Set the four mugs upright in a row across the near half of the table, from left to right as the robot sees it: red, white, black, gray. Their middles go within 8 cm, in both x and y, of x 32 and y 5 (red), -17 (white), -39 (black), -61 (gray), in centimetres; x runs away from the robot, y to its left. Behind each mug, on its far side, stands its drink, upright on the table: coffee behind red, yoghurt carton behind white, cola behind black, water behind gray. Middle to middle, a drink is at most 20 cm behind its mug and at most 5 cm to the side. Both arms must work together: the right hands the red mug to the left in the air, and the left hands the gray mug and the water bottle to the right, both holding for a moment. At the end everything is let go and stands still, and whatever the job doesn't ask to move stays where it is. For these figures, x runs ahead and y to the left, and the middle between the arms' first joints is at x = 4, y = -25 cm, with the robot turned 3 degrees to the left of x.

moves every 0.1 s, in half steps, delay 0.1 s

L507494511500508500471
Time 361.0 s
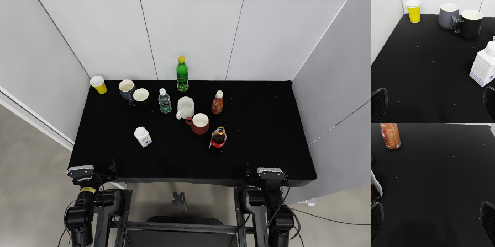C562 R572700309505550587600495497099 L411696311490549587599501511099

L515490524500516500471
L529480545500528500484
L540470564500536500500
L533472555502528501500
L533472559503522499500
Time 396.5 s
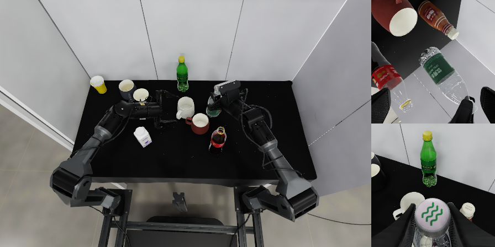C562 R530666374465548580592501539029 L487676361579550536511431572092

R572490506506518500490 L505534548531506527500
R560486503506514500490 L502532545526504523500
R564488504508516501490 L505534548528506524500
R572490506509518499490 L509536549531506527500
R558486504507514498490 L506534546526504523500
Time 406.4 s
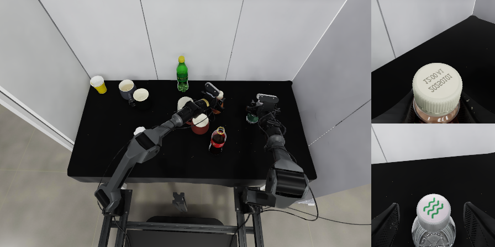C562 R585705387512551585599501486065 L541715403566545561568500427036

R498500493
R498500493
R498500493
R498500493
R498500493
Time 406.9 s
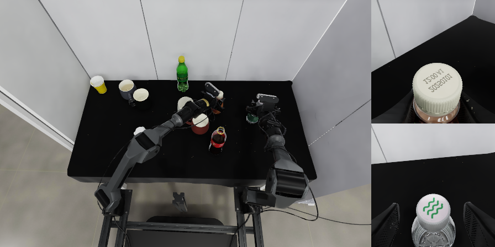C562 R585705387512551585599501486065 L541715403566545561568500427036

R498500493
R499500496
hold
hold
R497492482 L503482503503500497490
R494484467 L506462508509500492490
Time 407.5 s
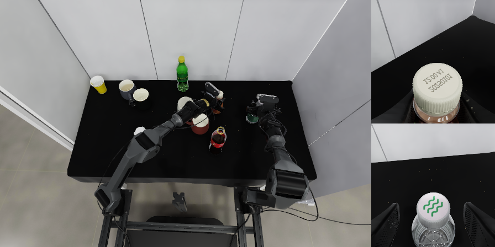C562 R585705386511552585599501486065 L541715403566545561568500427036

R491478444 L506436508509500490490
R489482425 L504408506513498487490
R487490422494500500500 L503392505513498485490
R491498432492500499500 L495370496511498485490
R491504443492500499500 L489350488511500485490
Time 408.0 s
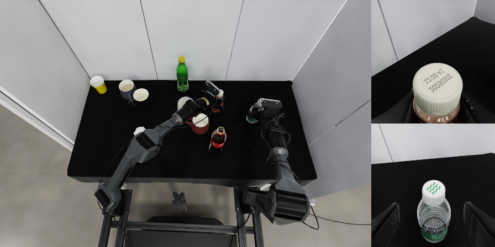C562 R584697375511550586599502486065 L541713404565544561568502426036

R491508449492500499500 L483338480511500485490
R493510449492500499500 L478334476511500485490
R493510449491500501500 L473338474509500486490
R491510449492498499500 L471344472509500486490
R491512449492498499500 L459356472508498488490
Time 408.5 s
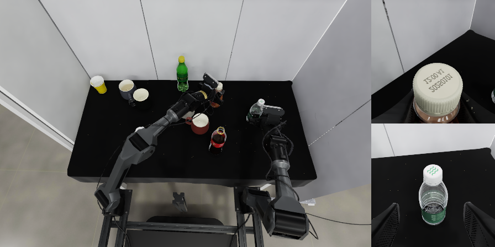C562 R582695366512551585599501486065 L537695401566543562568501426036

R491514449491500501500 L445364474508496488490
R491516449491500501500 L437374475508494488490
R491516449491500501500 L425394480508492490490
R491516449491500501500 L418410482506490489490
R494516448491500501500 L413420484508488490490
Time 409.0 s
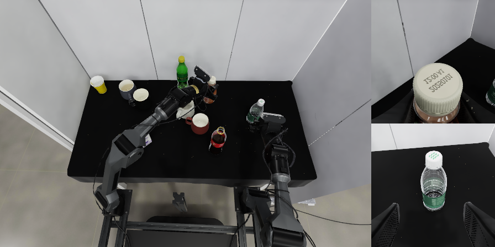C562 R580694355511552584599501486065 L524680396564544563570501429036

R491516451491498501531 L411424488508488488490
R484518451491496501531 L411426490511486487490
R479518453491494501518 L411428490511486487490
R478518453491494501500 L411434490513486487490
R477518455491492501500 L410438492513486487490
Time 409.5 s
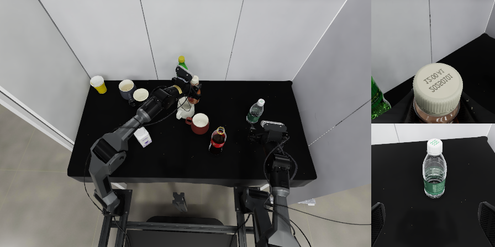C562 R579693346510554584599501487096 L505677394557545568576501435036

R477518455491492501500 L411440494512484489490
R473516462491488501500 L412442492512484489490
R468518469489486501500 L412442492512484489490
R465516472489484501500 L410444492513484487490
R464514474491484501500 L410446492513482487490
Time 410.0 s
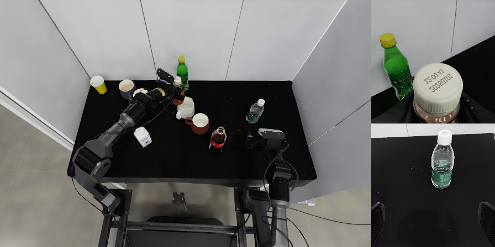C562 R573693339504555583600501495096 L486676393550545574583501444036

R466512474494484500500 L413448491512482489490
R468510477494484500500 L415448489512482489490
R468510481494484500500 L413448489514482490490
R467512485494484500500 L411448488514480490490
R468508488494482500500 L411450490513480492490
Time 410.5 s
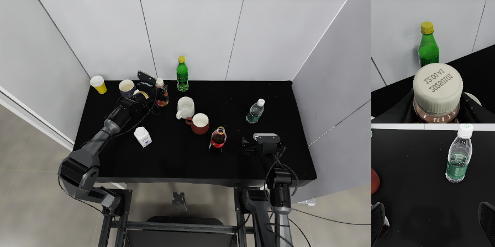C562 R567694335495557582600501506096 L467676391540545580589502454036

R470508490494484500500 L413452489513480492490
R471506491494484498500 L413452489513478492490
R470502490496484499500 L414454487513478492490
R471502493496484499500 L414454487513478492490
R473502493497484497500 L412454486513478494490
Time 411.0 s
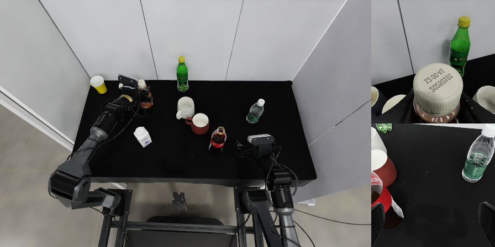C562 R561694334485558580599502517096 L448675389528545585595501468036

R473502493497484497500 L412456486515478494490
R472504495495484496500 L415458485513476494490
R474506496494484498500 L415462485512476495490
R473506498494486498500 L415462485512476495490
R472506497495484496500 L415470485512474495490
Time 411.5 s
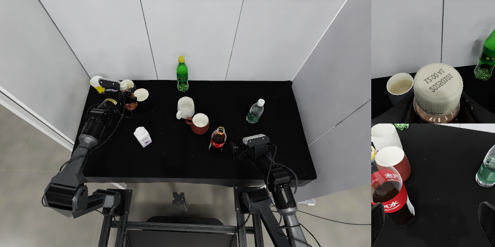C562 R556693333478558578596501526096 L431675386515544588599501483036

R468506496494484498500 L415478485511474497490
R472506497495484496500 L418484486511476497490
R471506499495484496500 L431502492513480498490
R469506498495484496500 L445516495516484497490
R469506498495484496500 L458528499516486497490
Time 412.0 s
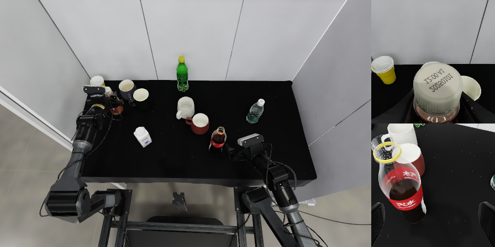C562 R549694332469560574592501538096 L413682383499546589600501501036

R471504499497486497500 L472534503515490499490
R473504500497488497500 L483538507517494499490
R473502500497488497500 L490544511517496499490
R472502501499488497500 L496552513515498499490
R472502501499488497500 L497552516513498498490
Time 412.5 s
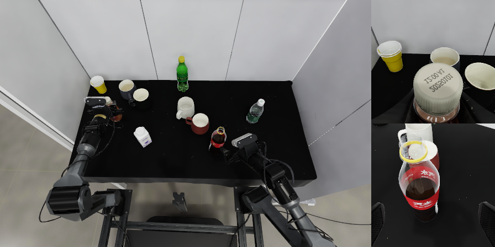C562 R543694331463561570589501546096 L409696382495544589600502505036

R474502502499488497500 L499544516513500498490
R480500504499492497500 L501522515513500498490
R488500505 L503512511511500497490
R492500504 L501506509509500497490
R497502503 L502504507508500496490
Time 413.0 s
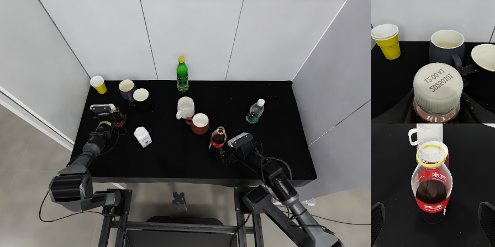C562 R540694331459562567586501551096 L409710382495545589600502505036

R497502503 L502502507508500496490
R497502503 L503496509507500498490
R499502504 L503494509507500498490
R499502504 L503492509509500499490
R499502504 L503492509509500499490
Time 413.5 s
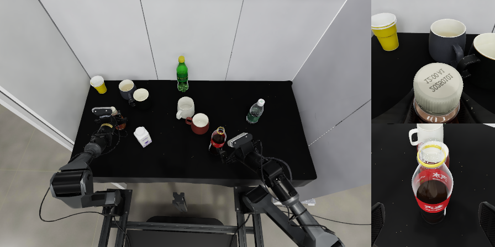C562 R540694331459562567586502551096 L409715381495548588600501505036

R497502503 L503492509507500498490
R499502504 L503488509509500499490
R499502504 L503486509507500498490
R499502504 L503486509507500498490
R497502503 L503486509507500498490
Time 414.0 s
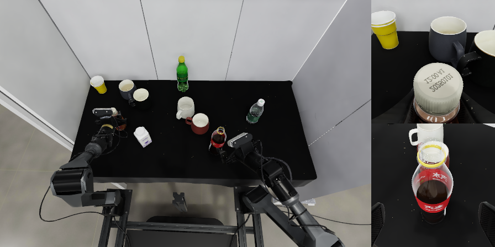C562 R540694331459562567586502551096 L409716381495547588600501505036

R497502503 L503486509507500498490
R497502503 L503486509507500498490
R499502504 L504486508507500498490
R499502504 L504486508507500498490
R499502504 L502486507507500498490
R497502503 L502486507507500498490
R499502504 L502486507505500497490
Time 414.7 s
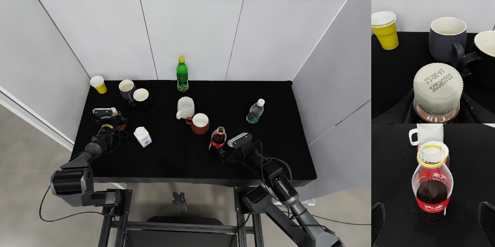C562 R540694331459562567586502551096 L409716381495547588600501505036

R499502504 L504486508
R499502504 L502486507505500497490
R497502503 L502486507
R484524522 L502484507505500497533
R475542538 L502480507505500497533
R476548541 L502480507505500497528
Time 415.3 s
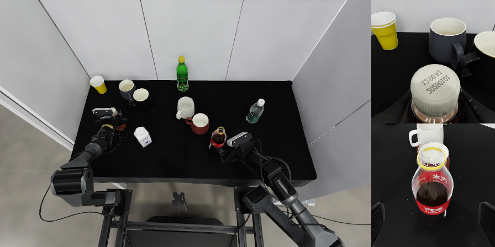C562 R538695333459561567586502551096 L409715382495546589600501505060

R477550537 L503484503503500499508
R479544531 L501488503
R481540527 L502492501
R484536524 L502494501
R487530519 L503494499
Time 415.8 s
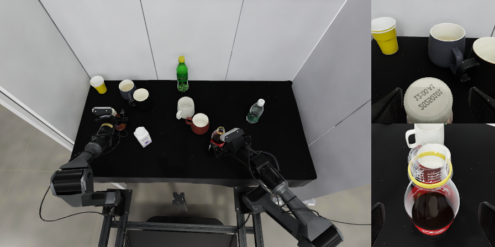C562 R534701340459561567586502551096 L409714382495545589600501505067

R489528513 L503494499
R492526512 L503494499
R492528510 L502496501
R492526510 L502496501
R492526510 L502496501
